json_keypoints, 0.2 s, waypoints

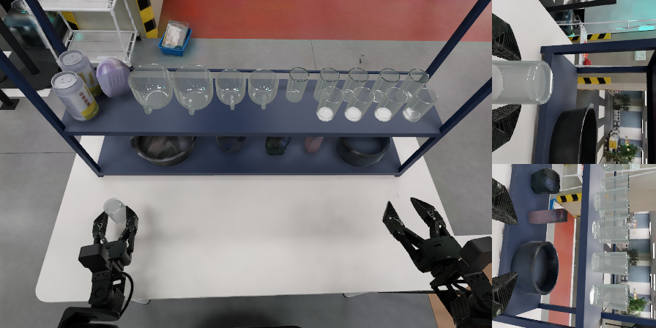R 404 -388 207, 96 14 -26, 15 -99 0, 58. L 456 350 48, 96 17 -21, 17 -99 0, 51. Camera 148 16 849, 49 -5 -87, -3 -100 3
{"right": {"points": [289.3, -405.3, 237.6, 398.2, -349.4, 206.7, 409.7, -426.9, 206.5]}, "left": {"points": [340.7, 329.9, 73.4, 462.3, 314.9, 48.3, 450.3, 384.6, 48.0]}}

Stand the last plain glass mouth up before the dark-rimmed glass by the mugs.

{"right": {"points": [289.3, -405.2, 237.7, 398.2, -349.4, 206.5, 409.6, -427.1, 206.2]}, "left": {"points": [345.5, 326.8, 125.4, 465.4, 312.7, 100.9, 459.8, 368.1, 105.5]}}
